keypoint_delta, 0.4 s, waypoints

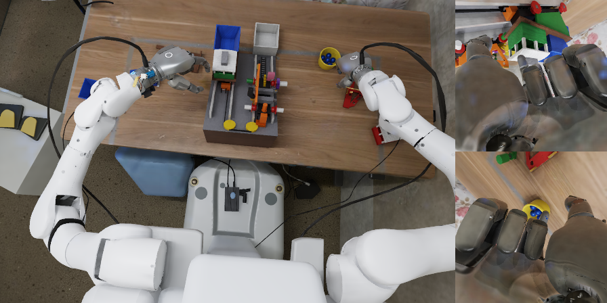R 400 912 449, 29 96 2, -12 6 -99, 31, tips -62 -140 236, -59 -181 237, -29 -143 139, -8 -144 134, 11 -149 126. L -78 796 388, 41 91 4, 33 -19 92, 48, tips -69 138 222, -68 197 223, -33 153 124, -12 156 120, 8 161 112. Camera 1037, 0 98 20, 100 0 0

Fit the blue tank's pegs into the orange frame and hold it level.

R603556494504500502484504493t499502500i499498500l500500500 L471515485473496546443520547t499498500i499503500r500500500
